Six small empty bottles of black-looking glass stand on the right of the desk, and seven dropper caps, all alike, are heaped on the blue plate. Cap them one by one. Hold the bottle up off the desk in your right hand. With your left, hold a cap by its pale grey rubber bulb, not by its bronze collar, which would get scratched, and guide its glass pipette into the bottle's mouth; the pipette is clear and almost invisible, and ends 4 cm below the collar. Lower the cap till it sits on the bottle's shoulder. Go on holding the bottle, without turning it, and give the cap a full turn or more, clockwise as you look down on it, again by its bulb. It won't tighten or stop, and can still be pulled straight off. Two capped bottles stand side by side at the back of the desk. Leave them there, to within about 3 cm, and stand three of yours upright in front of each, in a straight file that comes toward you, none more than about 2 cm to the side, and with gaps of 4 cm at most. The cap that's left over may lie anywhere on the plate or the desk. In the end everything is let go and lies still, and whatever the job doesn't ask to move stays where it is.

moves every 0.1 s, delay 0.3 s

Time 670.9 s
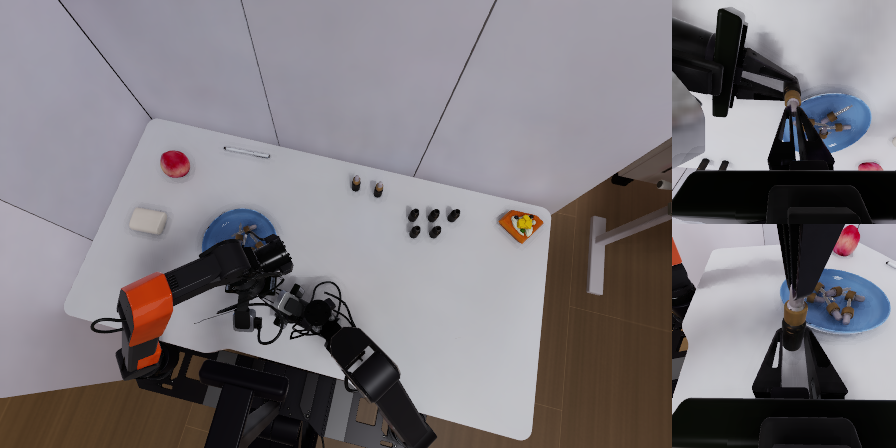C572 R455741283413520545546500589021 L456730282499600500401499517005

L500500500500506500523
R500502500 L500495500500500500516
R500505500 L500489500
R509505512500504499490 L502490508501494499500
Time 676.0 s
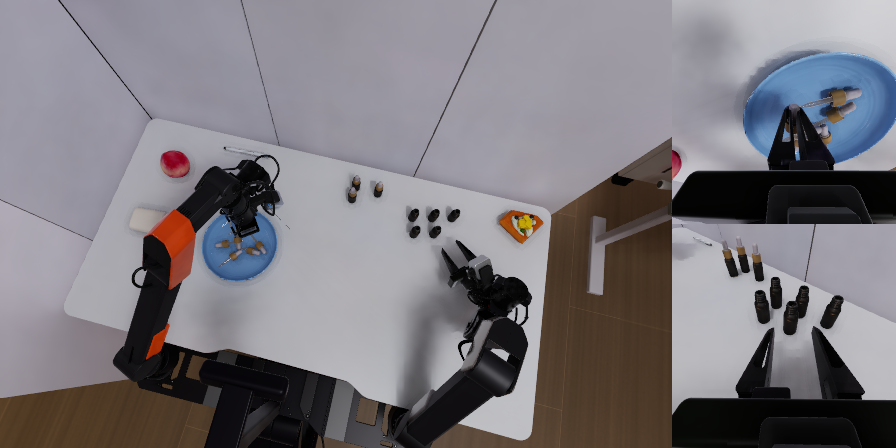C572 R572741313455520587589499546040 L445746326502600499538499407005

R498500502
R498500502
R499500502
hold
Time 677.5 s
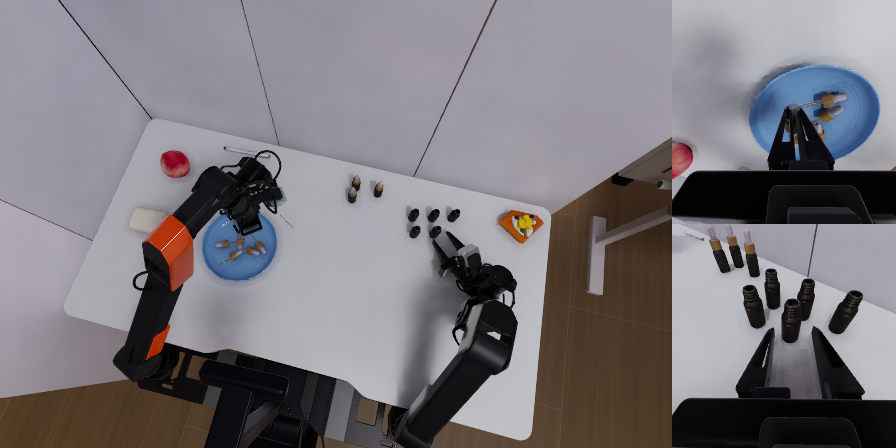C572 R569747321455521587589500546040 L450740327508599507538504407005

R499501502500500500467 L520471490512500487496
R500500500500500500479 L517472488511500487496
R500500500500500500479 L515472486511500487496
R502487499500500500479 L513472484510500487496
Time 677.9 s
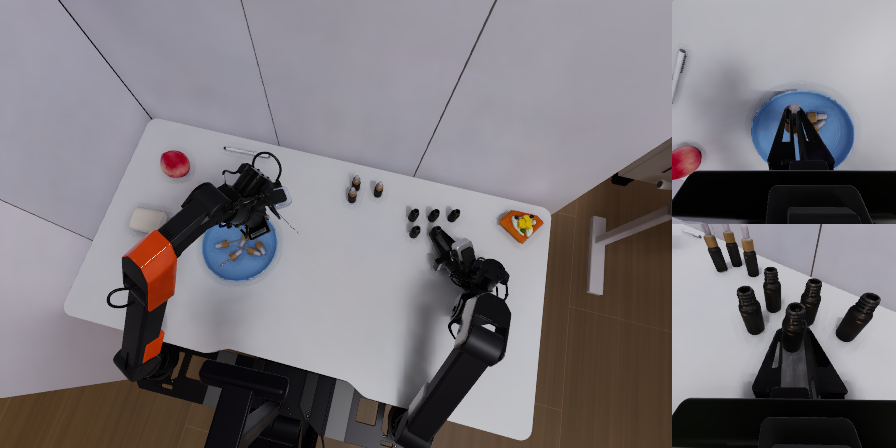C572 R566749324455521587589500546021 L459730326523594524540513409005

R504473497 L511472482509500486496
R500451495501499499490 L509472481509500485496
R495434493503498498490 L507472479509500485496
R472436496505495497490 L504473477508501485496
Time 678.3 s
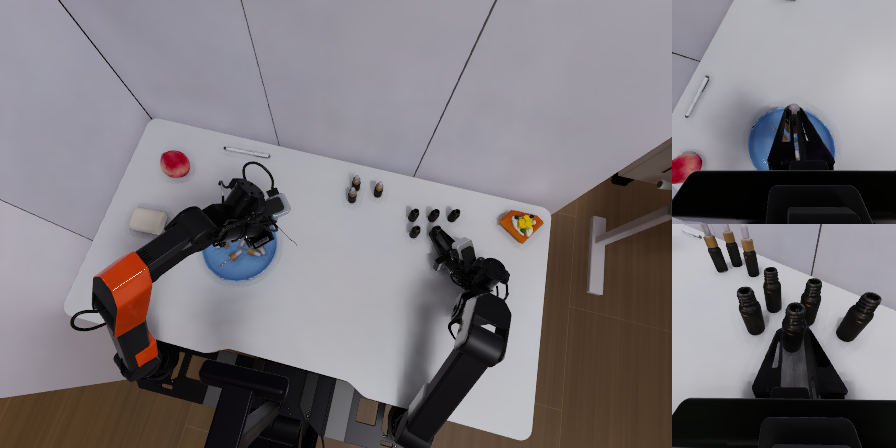C572 R566749324454522586589502546021 L466719321540584537543518412005

R452446499505492497490 L502474476508501485496
R430465500502489498490 L499475475507501484496
R422476499501488499490 L498476474506502484496
R417483494501486500490 L495478473505502484496
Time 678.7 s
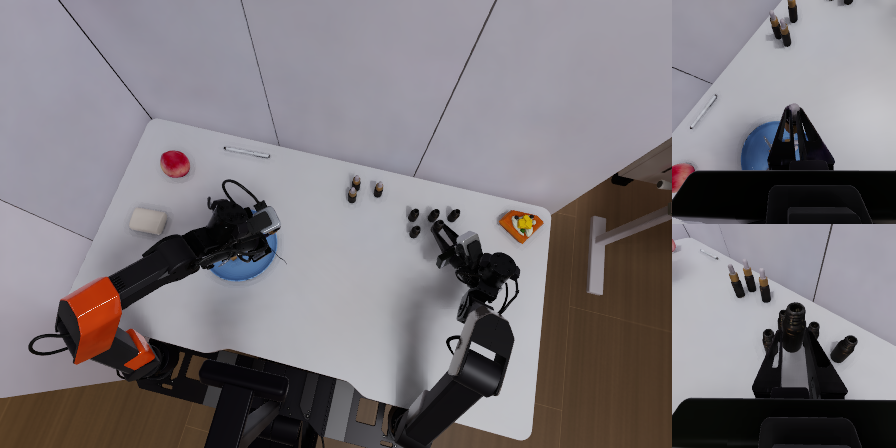C572 R561730322451522585587501550021 L469708313557568546547519414005

R416488490501486500490 L493479473505502484496
R417491484500487499490 L490480472505502484496
R418492479500487500490 L488481472505502483496
R420491472501487500490 L485484471504502483496
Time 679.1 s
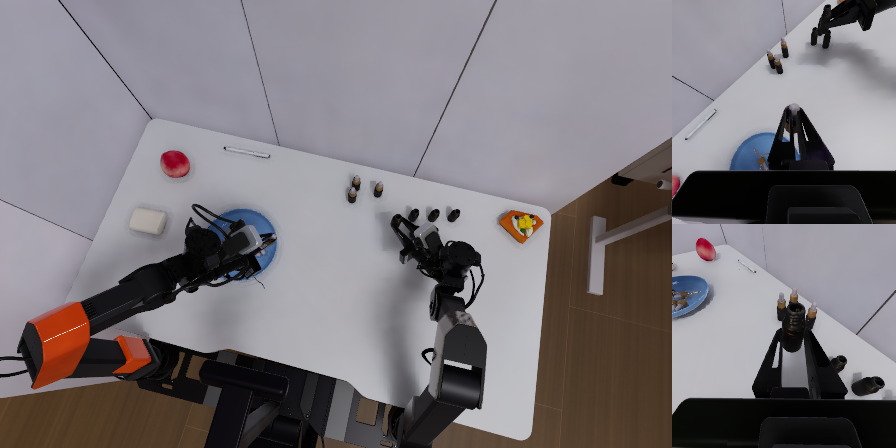C572 R533723322440522577579500561021 L469698304571550550550515414005

R421491469501487500490 L483486472503502484496
R423490463501486501490 L482489473503503485496
R426490459501486501490 L481491474502503485496
R430491454501487501490 L483497480501502488496
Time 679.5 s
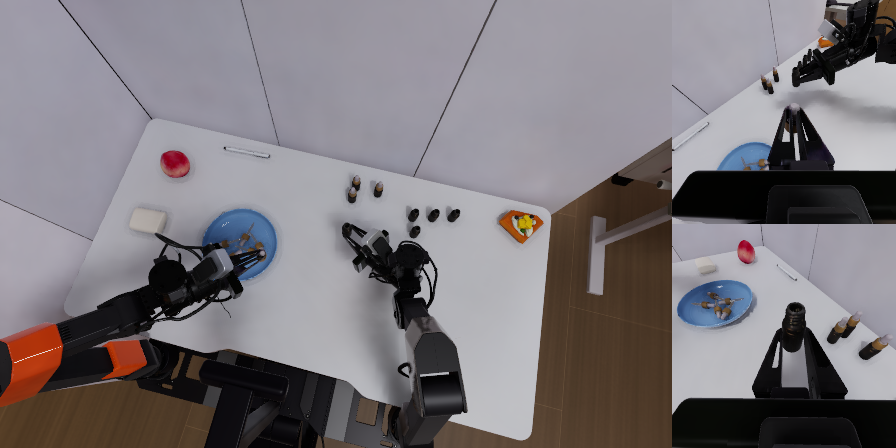C572 R503721315430523567569500572021 L465690293582528550550508414005

R432490450502487501490 L486500485501502492496
R437489448502488501490 L492502492501501496496
R442488448501488502490 L496503497
R458490461501491502490 L498502499
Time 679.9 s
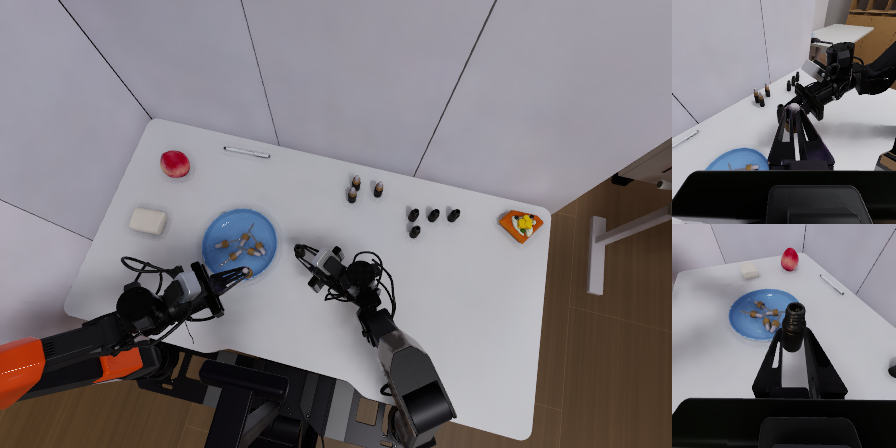C572 R476718301420523556557500582021 L459687285587511548548501412005

R472492475501495501490
R487494489
R494495495
R500497499
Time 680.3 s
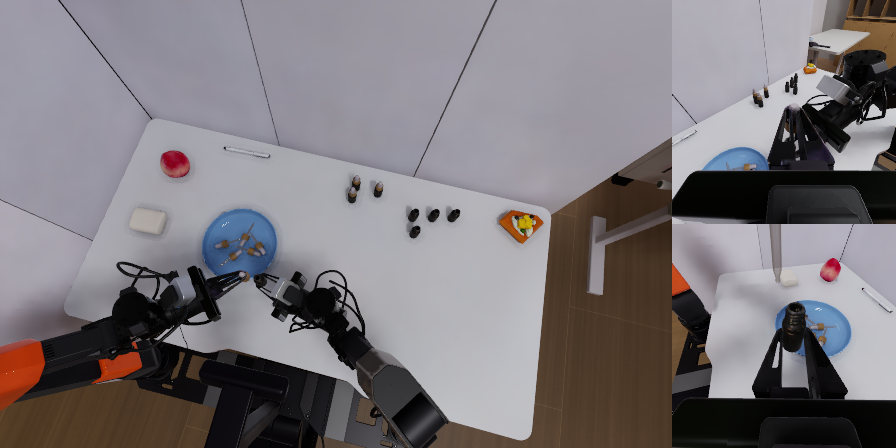C572 R457716285414521546547500588021 L458688283588509547547501412005

R501498500
R501498500
R501498500
hold
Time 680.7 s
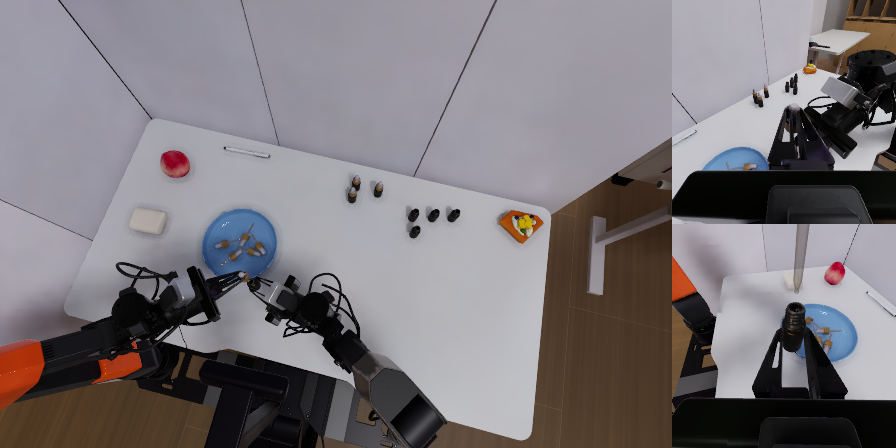C572 R454715283413521545546500589021 L457688283588509547547501412005

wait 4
L501504500
L502507500
L502509500
L502509500
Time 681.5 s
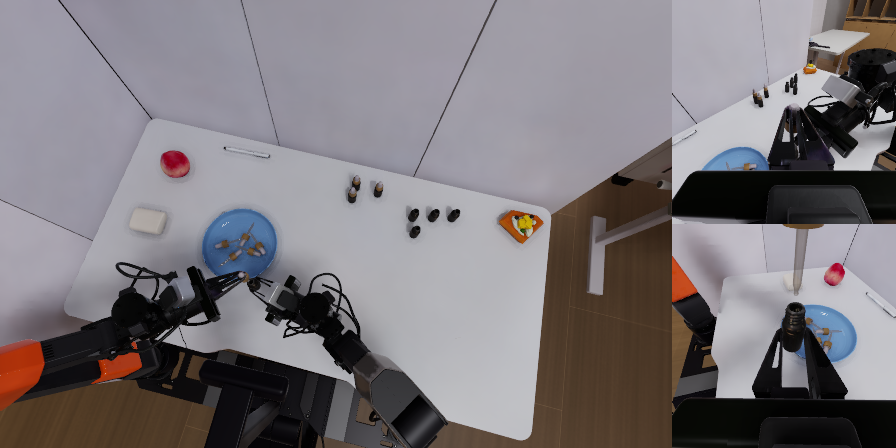C572 R455714283413520545546500589021 L457688283588509547547501412005

L501506500
L501503500
hold
hold
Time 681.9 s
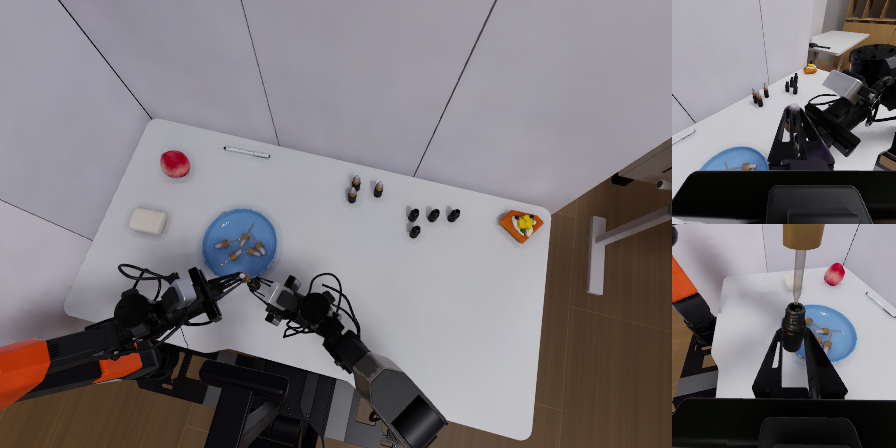C572 R455714283413520545546500589021 L458690283588508547547501412005

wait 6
L499504501499500499496
L499508501
L499519501
L499527501
L499528501
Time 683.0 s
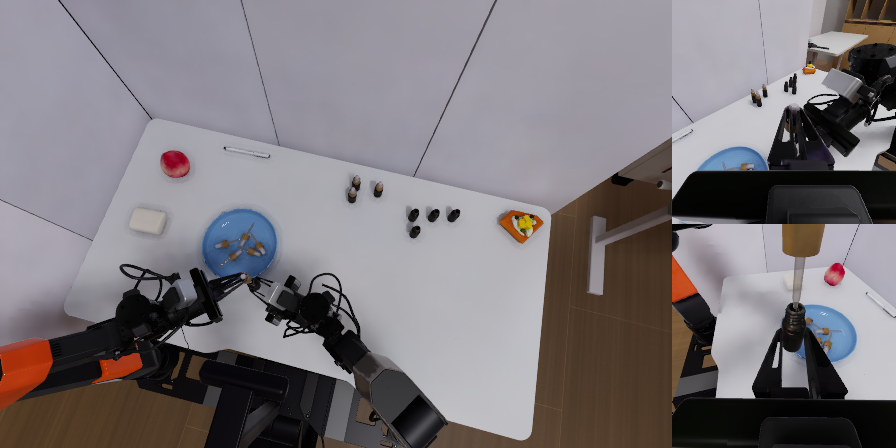C572 R455714283413520545546500589021 L458691283588508547547500412005

L499525501
L499518501
L499515501
L499510501
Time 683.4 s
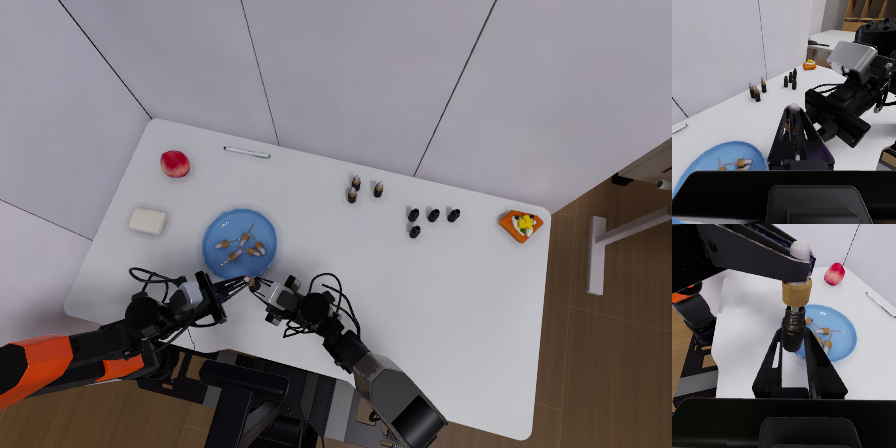C572 R455714283413521545546500589021 L458699283588507547547500412005

L499507501
L499503501499499500530
L499502501499499500530
R500504500 L496504499488498500521
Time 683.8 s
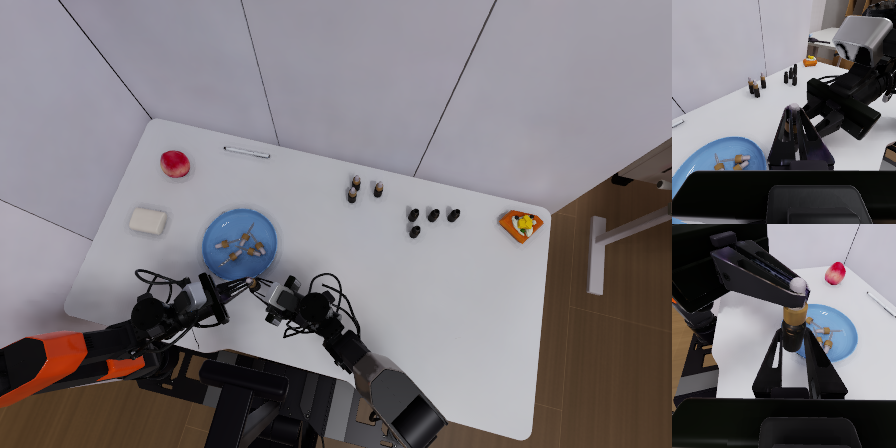C572 R455714283413521545546500589021 L458703283588508547547500412005

R500507500 L493507497476497500500
R500513500 L492502496466494499500
R500518500 L492501497459491499500
R500521500 L494501497458487500500
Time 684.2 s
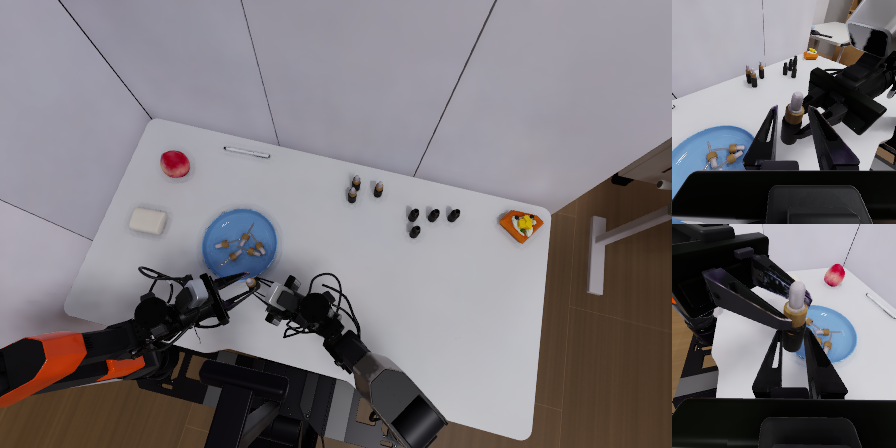C572 R455714283413520545546500589021 L457706283587513547548492413033

R500521500 L495501498458484501500
R500521500 L498501500459481502500
R500521500 L500504501460478503500
R500521500 L502506502462475505500
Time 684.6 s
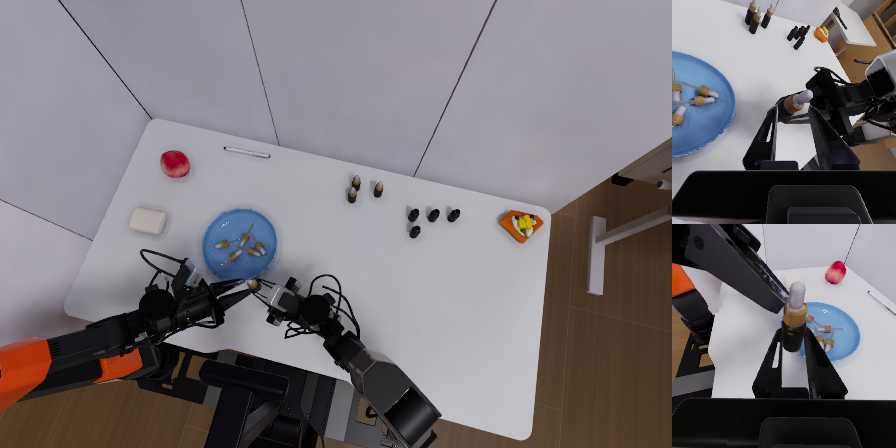C572 R454718283413519545546499589021 L454710281581540543559446439034

R501521500 L502507503463473506500
R501521500 L505508503466471507500
R501521500 L506510504468469508500
R501521500 L506512504470467510500
